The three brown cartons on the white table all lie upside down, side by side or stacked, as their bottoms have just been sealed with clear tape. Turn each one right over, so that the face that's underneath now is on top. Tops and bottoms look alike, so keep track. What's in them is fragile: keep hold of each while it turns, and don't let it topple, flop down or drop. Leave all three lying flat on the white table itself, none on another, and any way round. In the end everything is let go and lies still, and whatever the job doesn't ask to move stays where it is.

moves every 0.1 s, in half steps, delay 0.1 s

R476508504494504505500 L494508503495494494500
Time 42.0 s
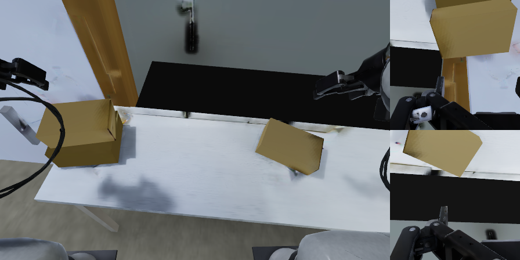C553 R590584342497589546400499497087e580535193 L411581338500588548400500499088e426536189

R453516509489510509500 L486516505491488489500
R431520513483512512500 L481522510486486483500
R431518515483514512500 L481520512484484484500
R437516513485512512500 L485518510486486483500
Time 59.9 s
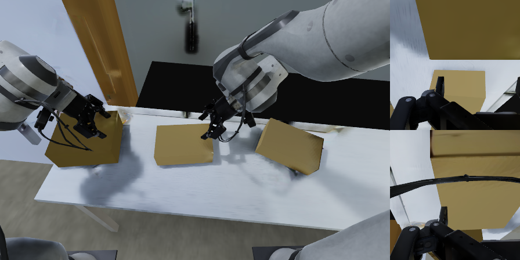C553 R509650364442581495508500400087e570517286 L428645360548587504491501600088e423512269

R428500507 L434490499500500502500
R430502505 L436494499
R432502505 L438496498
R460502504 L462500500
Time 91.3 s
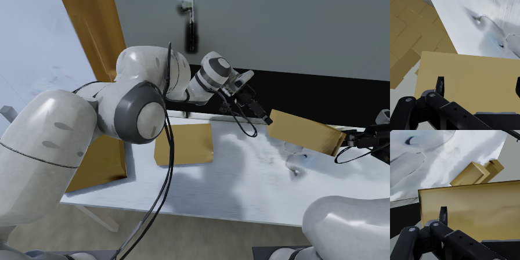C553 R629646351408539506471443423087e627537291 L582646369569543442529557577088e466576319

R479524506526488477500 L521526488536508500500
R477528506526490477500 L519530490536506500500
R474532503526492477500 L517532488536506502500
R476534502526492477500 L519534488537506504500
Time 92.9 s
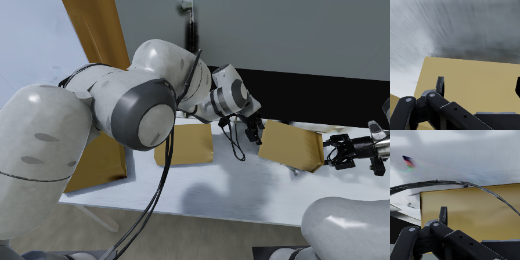C553 R631669352431569521465493406087e620530289 L581670370559576473535507593088e473563311

R482510504 L515506492
R484510504 L516506494
R484508502 L516504494
R484504502e505500493 L516500494
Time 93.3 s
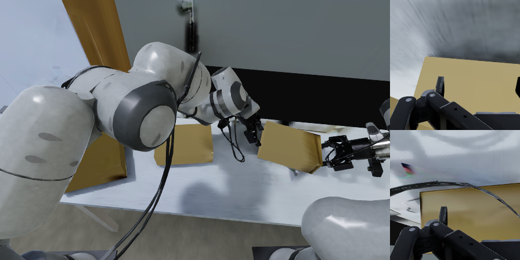C553 R631672352431569521465493406087e621531290 L581673369559576472535507593088e473565311

R484498504e503496492 L516496494
R484496502 L515496492
R484498500 L515496490
R484498502 L513496493
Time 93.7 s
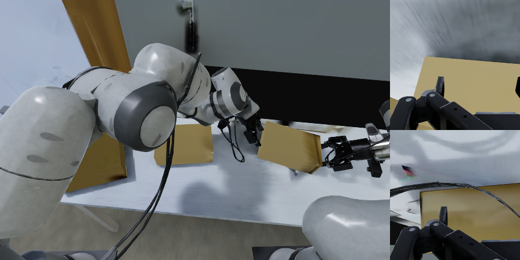C553 R631672352431569521465494406087e622532289 L581672370559576472535506593088e472565312

R484498502 L513496493
R484498502 L513496493
R484498502 L513496493
R484498502 L513496493
R484498502 L513496493
R484498502 L513496493
R484498502 L513496493
R484498502 L513496493
R494496499498500500500 L506494495
R503494494500500498500 L496494500
R517486488 L483486506
R529480485 L469480509
R527464485 L471462507
R515450492 L482450502
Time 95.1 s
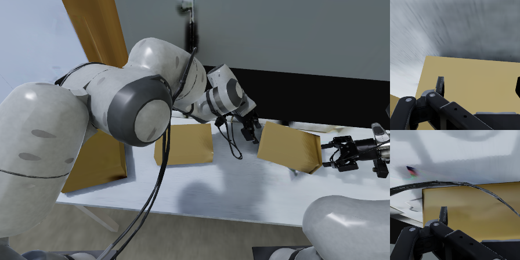C553 R635668350431569522465494406087e621529287 L577668372560575472535506594088e470561312

R511426493 L488428499
R515412488 L482418500
R519408486 L474410503
R515410486 L476412502
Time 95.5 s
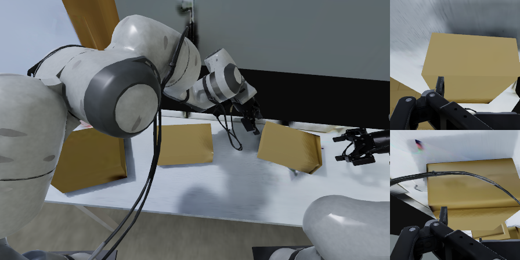C553 R639651349431569522465495406087e616524281 L574651373561575473535506593088e466552309

R511428491 L482430500
R509440493 L486444499
R506472495 L492476499
R502492496 L496494498
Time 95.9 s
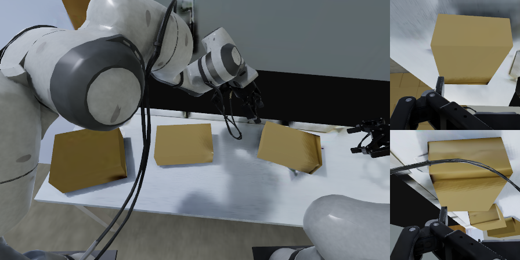C553 R641639348431569522465495406087e611520277 L572639374561575472535506593088e463545307

R500506496 L498506498
R500504496
hold
hold
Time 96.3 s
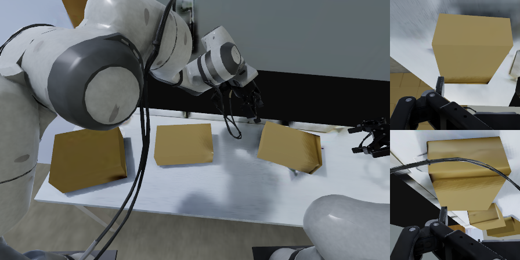C553 R641639348431569521465494406087e611520277 L572639373560575472535506593088e462545306

hold
hold
hold
hold
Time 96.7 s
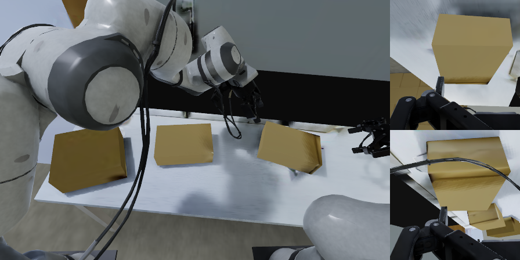C553 R641639348431569521465494406087e611520277 L572640373560575472535506593088e462545306

hold
hold
hold
hold
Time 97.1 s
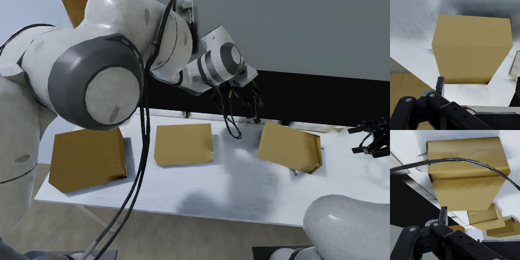C553 R641639348431569521465494406087e611520277 L572640373560575472535506593088e462545306

hold
hold
hold
hold
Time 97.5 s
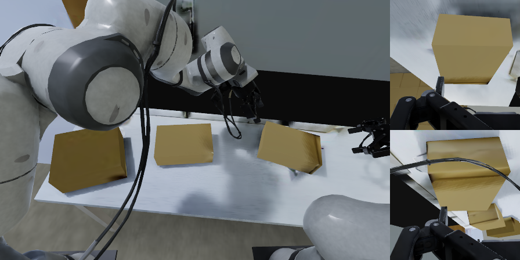C553 R641639348431569521465494406087e611520277 L572640373560575472535506593088e462545306

done
